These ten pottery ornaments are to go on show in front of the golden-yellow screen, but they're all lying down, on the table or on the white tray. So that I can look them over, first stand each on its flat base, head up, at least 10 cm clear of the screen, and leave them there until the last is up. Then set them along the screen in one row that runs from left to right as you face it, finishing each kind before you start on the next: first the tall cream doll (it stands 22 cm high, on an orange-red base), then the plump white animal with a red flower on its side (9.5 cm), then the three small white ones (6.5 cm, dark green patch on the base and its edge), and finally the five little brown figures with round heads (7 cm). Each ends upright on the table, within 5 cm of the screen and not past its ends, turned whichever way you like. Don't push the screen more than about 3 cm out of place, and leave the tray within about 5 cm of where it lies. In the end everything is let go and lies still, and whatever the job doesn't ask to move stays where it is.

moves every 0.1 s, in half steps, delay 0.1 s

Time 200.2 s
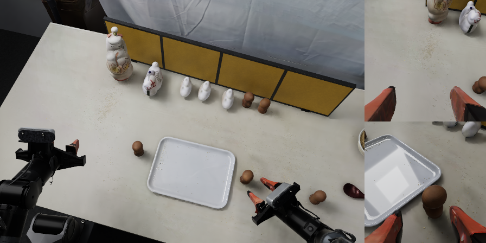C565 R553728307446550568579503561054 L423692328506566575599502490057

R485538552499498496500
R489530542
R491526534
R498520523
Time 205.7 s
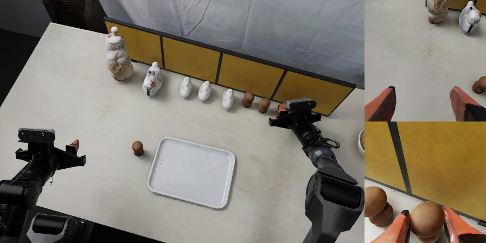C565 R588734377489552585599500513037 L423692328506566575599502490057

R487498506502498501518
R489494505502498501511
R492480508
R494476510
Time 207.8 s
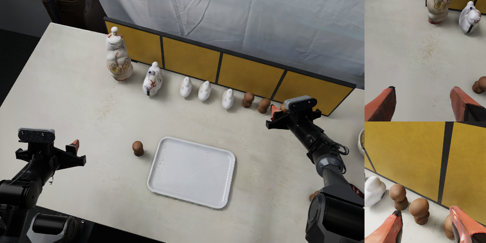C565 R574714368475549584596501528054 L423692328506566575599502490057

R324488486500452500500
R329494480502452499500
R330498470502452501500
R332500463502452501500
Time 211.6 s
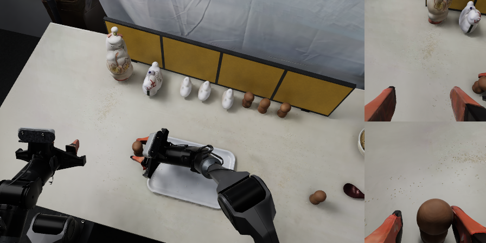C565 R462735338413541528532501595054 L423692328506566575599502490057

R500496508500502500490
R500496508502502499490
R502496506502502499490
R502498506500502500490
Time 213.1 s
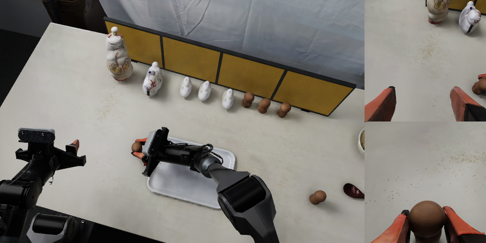C565 R463733339414542529533502594037 L423692328506566575599502490057

R624438514502516499500
R661468506499520498500
R671486497499522498500
R669492481502522499500
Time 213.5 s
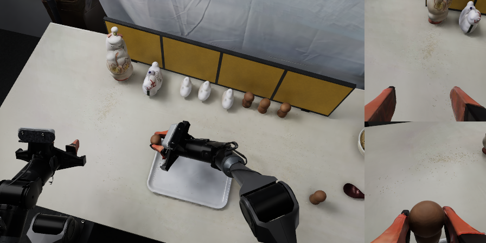C565 R478724342417542536540501592037 L423692328506566575599502490057

R665492474502522501500
R662490472503526503500
R663490476505530505500
R665492480505532505500
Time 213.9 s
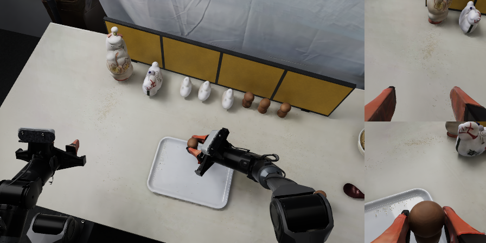C565 R507724339423543547553502585037 L423692328506566575599502490057

R666492484505534503500
R665494488505536503500
R665498488505538503500
R663502491504538501500
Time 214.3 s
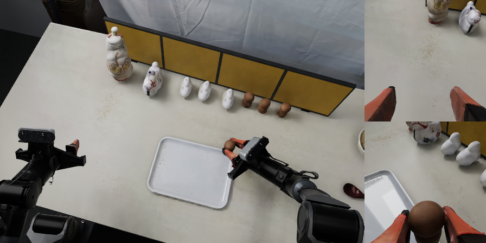C565 R539724337436542565572502570037 L423692328506566575599502490057

R664502493502538501500
R661504504502534501500
R659506513501532504500
R651508544499528504500
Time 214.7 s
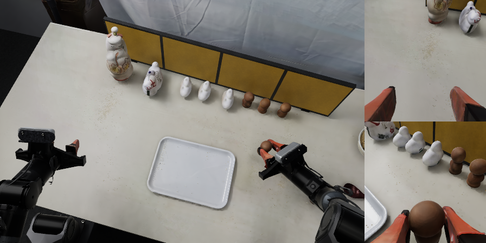C565 R563724337451541577584500554037 L423692328506566575599502490057

R643506567499524504500
R619504600499518504500
R599506620497512503500
R575506631497510503500
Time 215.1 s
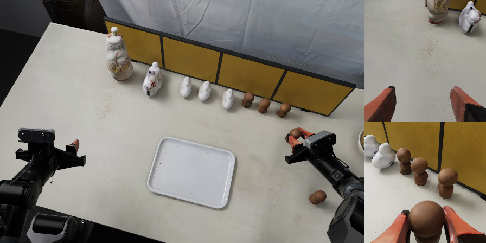C565 R590725351463540584592500540037 L423692328506566575599502490057

R559506631497510505500
R528522596499506504500
R512538561499504504500
R501542525
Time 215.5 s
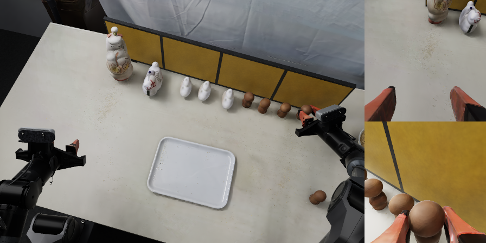C565 R600726370467540586594501535037 L423692328506566575599502490057

R501534510
R500522506
R500516506
R499514504
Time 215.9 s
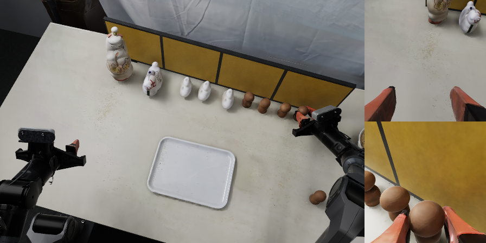C565 R600732372467541585594502535037 L423692328506566575599502490057

R497514505
R497512503
R497512503
R497508503
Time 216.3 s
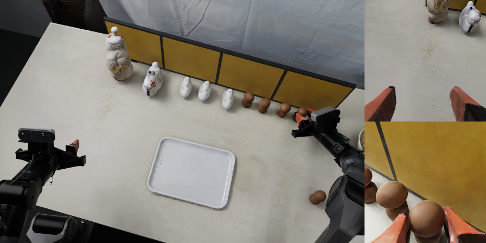C565 R600734372468541585594502535037 L423692328506566575599502490057

R497504503
R497500503501500502518
R495500504501500502518
R495500504501500502512
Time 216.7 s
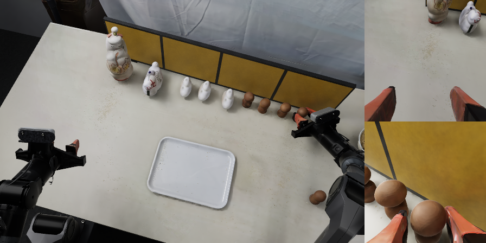C565 R600735372468541585594502535043 L423692328506566575599502490057

R495502504
R496502501
hold
hold
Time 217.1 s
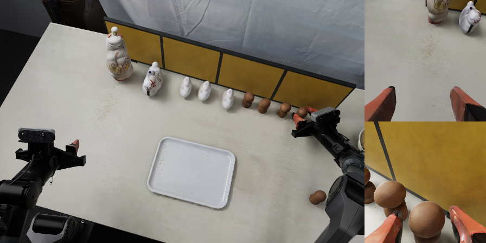C565 R601735372468541585594502534054 L423692328506566575599502490057

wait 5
R504472491
R507444481
R526418449498504499500
R549404420497510497500
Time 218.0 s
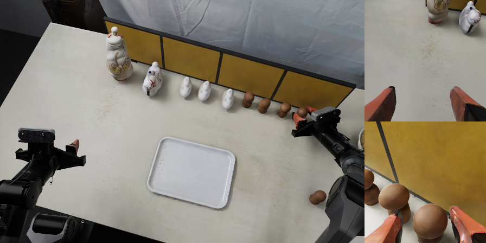C565 R600731371467541585594503535054 L423692328506566575599502490057

R568418386494518493500
R573438366490524494500
R563460352488526495500
R554472347486528495500
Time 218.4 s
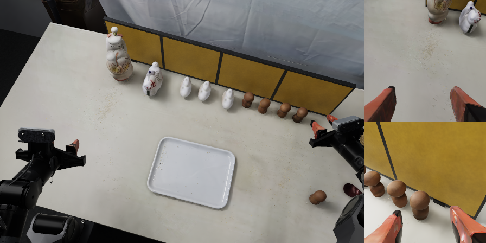C565 R609718354476544587597502525054 L423692328506566575599502490057

R538482342486528494500
R527490339486530494500
R510500338484530494500
R497508337484530494500
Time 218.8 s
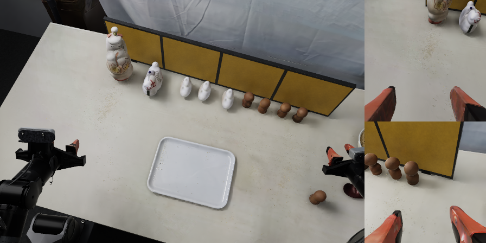C565 R614715329490550586599503509054 L423692328506566575599502490057

R477518340482530495500
R464524344482530496500
R452532364482528496500
R447536382485526498500
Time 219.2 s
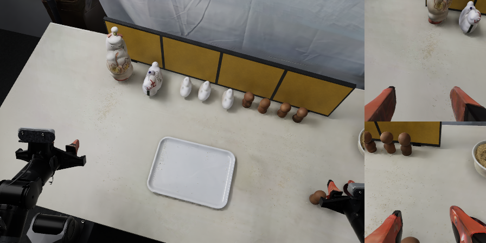C565 R610716304505556583600503492054 L423692328506566575599502490057

R453534411487520497500
R461528432489516497500
R476518459491510496500
R492512477495506497500
